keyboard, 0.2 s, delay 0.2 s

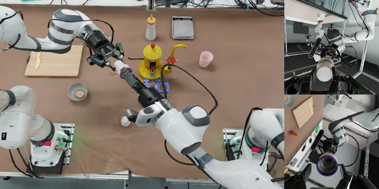R -57 681 421, -58 10 81, -38 -91 -16, 69. L -95 686 462, 60 -8 -80, 80 9 59, 37. Camera 1158, -1 90 44, 100 1 0

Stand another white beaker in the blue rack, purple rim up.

L> x37
